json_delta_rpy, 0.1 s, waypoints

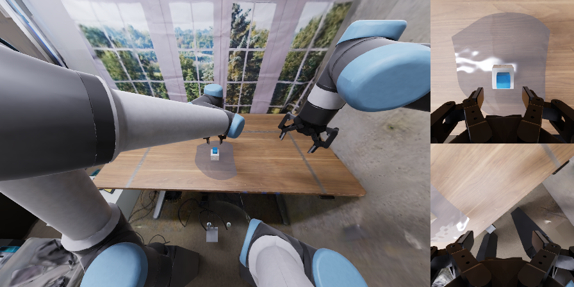R 332 -252 323, -1 0 -100, -66 -75 0, 85. L 514 39 145, -1 0 -100, 0 -100 0, 58. Camera 34 19 633, 69 2 -72, 2 -100 -1

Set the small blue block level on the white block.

{"left": {"position": {"x": -0.1, "y": -0.7, "z": 3.1}, "rotation": {"roll": -0.1, "pitch": -0.6, "yaw": 0.0}}}
